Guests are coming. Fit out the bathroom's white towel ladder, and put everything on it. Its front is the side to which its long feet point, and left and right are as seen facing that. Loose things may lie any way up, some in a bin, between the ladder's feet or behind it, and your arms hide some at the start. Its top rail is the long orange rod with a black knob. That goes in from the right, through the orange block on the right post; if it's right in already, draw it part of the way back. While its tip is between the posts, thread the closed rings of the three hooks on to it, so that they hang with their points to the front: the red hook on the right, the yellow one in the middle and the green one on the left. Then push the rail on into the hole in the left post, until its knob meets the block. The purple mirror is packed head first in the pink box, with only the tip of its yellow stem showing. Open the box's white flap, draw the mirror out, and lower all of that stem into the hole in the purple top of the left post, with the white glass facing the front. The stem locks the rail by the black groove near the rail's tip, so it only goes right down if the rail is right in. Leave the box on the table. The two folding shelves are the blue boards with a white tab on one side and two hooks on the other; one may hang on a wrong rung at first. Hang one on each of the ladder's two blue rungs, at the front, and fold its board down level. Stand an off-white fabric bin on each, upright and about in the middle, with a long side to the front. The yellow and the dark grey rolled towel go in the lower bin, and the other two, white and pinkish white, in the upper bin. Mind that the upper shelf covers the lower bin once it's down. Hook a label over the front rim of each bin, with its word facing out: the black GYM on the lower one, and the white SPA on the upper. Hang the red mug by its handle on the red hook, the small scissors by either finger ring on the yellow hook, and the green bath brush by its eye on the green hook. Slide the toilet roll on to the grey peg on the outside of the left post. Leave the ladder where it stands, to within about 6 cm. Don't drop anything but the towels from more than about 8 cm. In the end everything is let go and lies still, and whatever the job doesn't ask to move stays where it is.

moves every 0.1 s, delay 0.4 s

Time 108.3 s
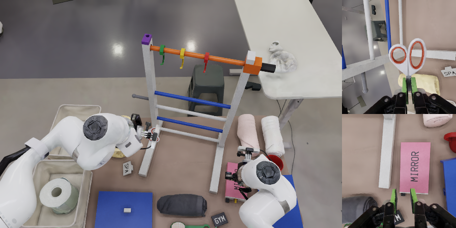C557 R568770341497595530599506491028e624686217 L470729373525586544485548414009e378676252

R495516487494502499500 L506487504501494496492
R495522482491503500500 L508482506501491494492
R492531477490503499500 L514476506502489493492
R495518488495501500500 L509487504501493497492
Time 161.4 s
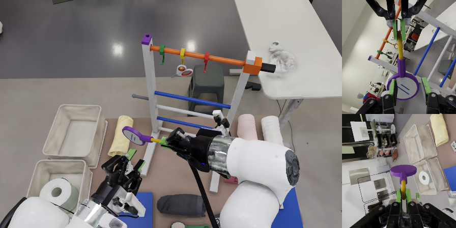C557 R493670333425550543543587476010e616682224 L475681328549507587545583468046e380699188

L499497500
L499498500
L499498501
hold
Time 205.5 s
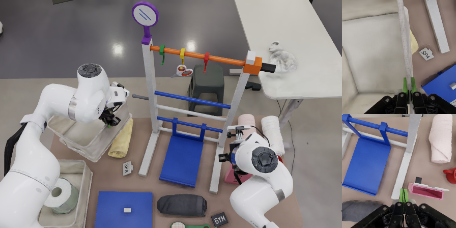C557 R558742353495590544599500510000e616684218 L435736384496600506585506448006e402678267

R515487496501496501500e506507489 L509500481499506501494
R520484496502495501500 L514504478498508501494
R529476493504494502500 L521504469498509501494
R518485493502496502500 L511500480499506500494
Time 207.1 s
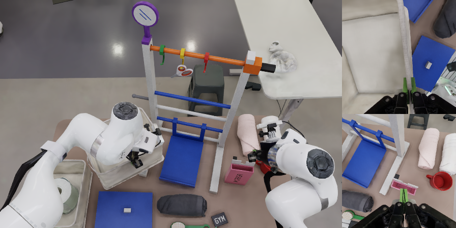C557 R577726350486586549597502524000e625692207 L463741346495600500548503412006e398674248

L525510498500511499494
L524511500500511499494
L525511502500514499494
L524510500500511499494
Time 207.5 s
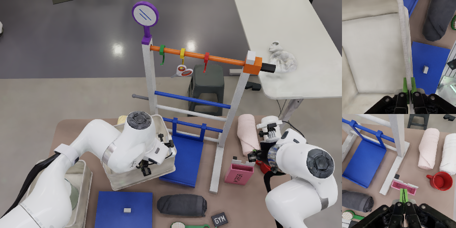C557 R577726350486586549597502524000e625692207 L472745342495600500533501406006e400675249

L525511501501511499494
L525511503501515499494
L523510501501511499494
L524512502500511499494
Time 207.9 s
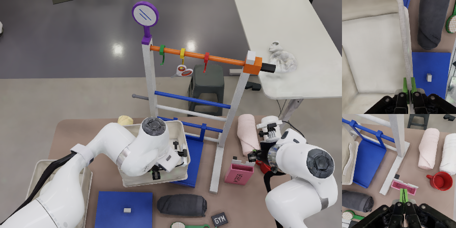C557 R577726350486586549597502524000e625692207 L484751341497600500512501401006e404675253

L524511504501514498494
L522510501501511499494
L517511507500507500494
L512507512500506500494
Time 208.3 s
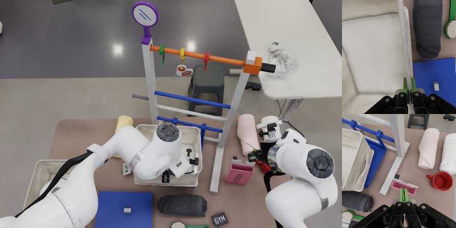C557 R577726350486586549597502524000e625692207 L494757341498600502494502400006e409677258

L513508512500505499494
L509507508501503499494
L505503507
L502501508
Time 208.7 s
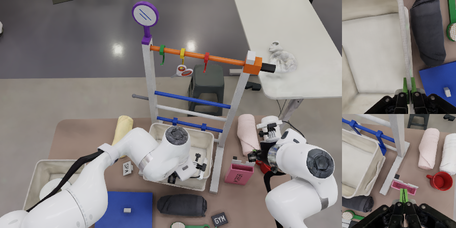C557 R577726350486586549597502524000e625692207 L502761342499600503479502402006e413678262

L503503509
L503503510
L503502508
L502501508
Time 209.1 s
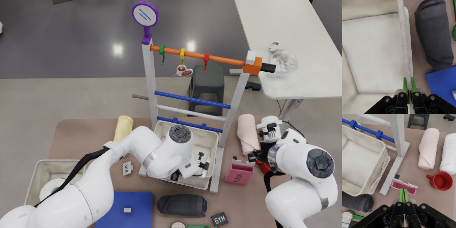C557 R577726350486586549597502524000e625692207 L505764345500600503476503403006e416680265

L502502508
L502501506
L501500503
hold
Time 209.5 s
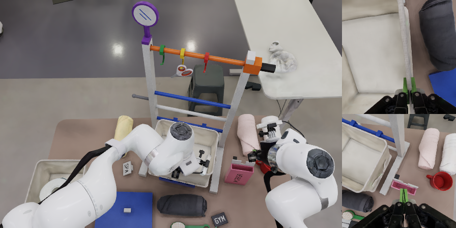C557 R577726350486586549597502524000e625692207 L506765348500600503476503403006e417681267

hold
hold
hold
L500502501
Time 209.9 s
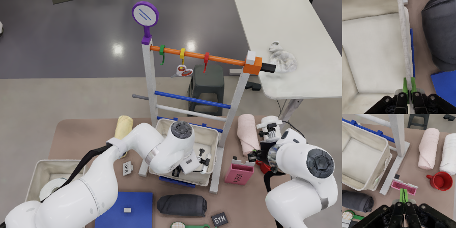C557 R577726350486586549597502524000e625692207 L506766350500600503476503403006e418681268

L500506501
L501508501
L501508501
L501504501
L500505500
L500506500
L500507500
L501507501
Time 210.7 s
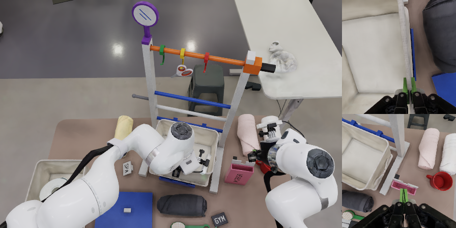C557 R577726350486586549597502524000e625692207 L506768350500600503475503403006e418682269

L501507501
L500507501
L500507500
L500508500
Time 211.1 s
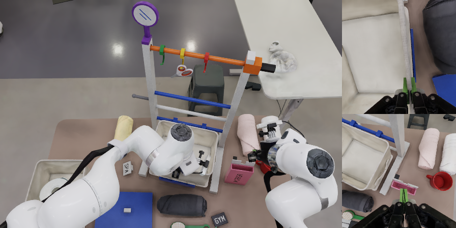C557 R577726350486586549597502524000e625692207 L506771350500600503475503403006e418682269

L500508500
L500500500
hold
hold
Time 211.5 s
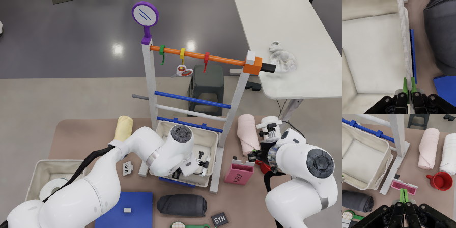C557 R577726350486586549597502524000e625692207 L506773350500600503475503403006e419682269

hold
L500500500500500500523
L500500500500500500523
L500500500500500500522
L499501499500500500513
hold
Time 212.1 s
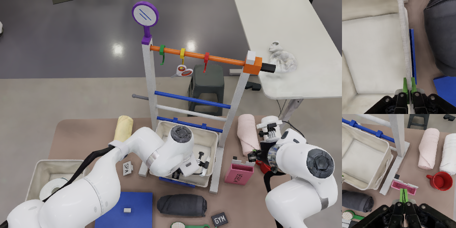C557 R577726350486586549597502524000e625692207 L506773350500600503475503403007e419682269

hold
hold
hold
hold
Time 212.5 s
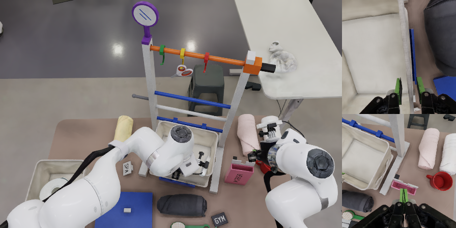C557 R577726350486586549597502524000e625692207 L506773350500600503475503403030e419682269

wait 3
L500482500
L500464499
L490462506500494499540
L480476514500488498540
L474494523501484497540
L475496522502483497540
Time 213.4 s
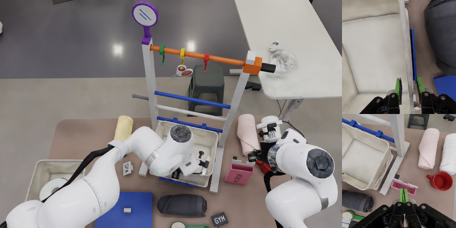C557 R577726350486586549597502524000e625692207 L506769350501600504475504403030e418681268

L485498512501490498537
L483498512501490498529
L479498518502485497520
L480498516502489498511
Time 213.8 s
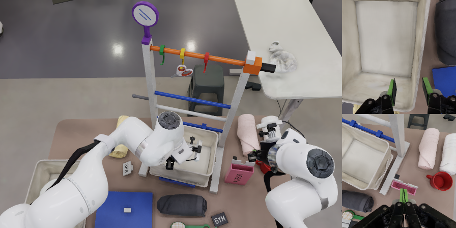C557 R577726350486586549597502524000e625692207 L498759357503600506495506400054e414680266

L482499513501490497500
L481499515501486497500
L480499516501489497500
L481499514502489497500
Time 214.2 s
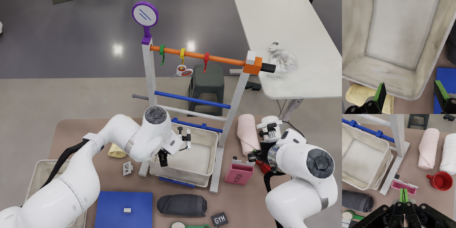C557 R577726350486586549597502524000e625692207 L489758364505599509514509401086e411679265

L481499515502485497500
L480500514501489498500
L481500515501490498500
L481501516502486497500
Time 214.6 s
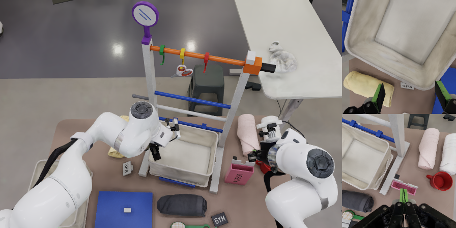C557 R577726350486586549597502524000e625692207 L481758370506599512529510405087e408678264

L481501515502489498500
L481503513502489497500
L481506515502485496500
L481507514501490498500
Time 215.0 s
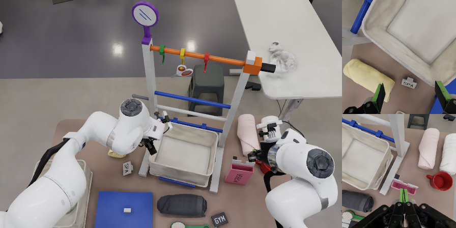C557 R577726350486586549597502524000e625692207 L474757375508599515547510412087e407678264

L483509513501490498500
L485512515501485497500
L484512515502489498500
L485515514502490498500
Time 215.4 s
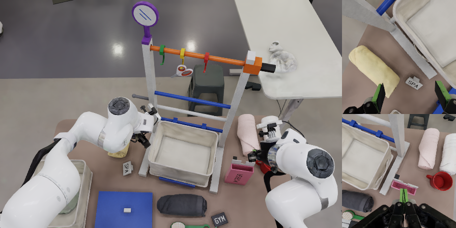C557 R577726350486586549597502524000e625692207 L463759383508597521566510425087e405677264

L485516514502486497500
L483516514501489498500
L484516514501489498500
L485517514502486497500
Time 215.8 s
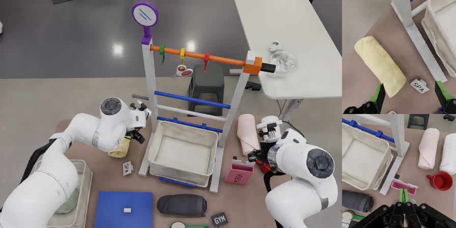C557 R577726350486586549597502524000e625692207 L456764389508597524578509438087e404678266

L484516514502489498500
L485518513502490497500
L487515512501488497500
L484517513501489497500
